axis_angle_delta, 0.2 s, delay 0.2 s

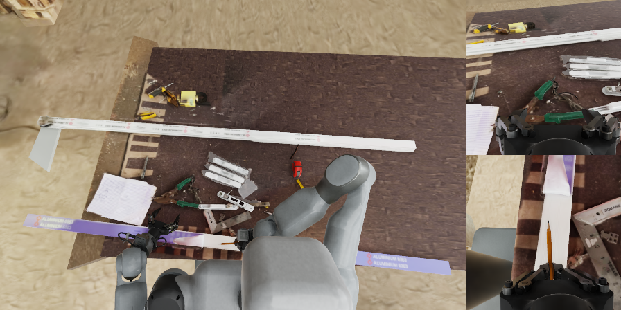R 178 35 61, -3 34 -94, 100 8 0, 7. L 294 323 142, 77 -23 -59, -28 -96 1, 89. Camera 59 59 1277, 41 0 -91, 2 -100 1

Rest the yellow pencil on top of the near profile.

right position: -1.3 0.0 -0.8; rotation: -0.99 -0.09 -0.05 0.2; gripper: 0.2
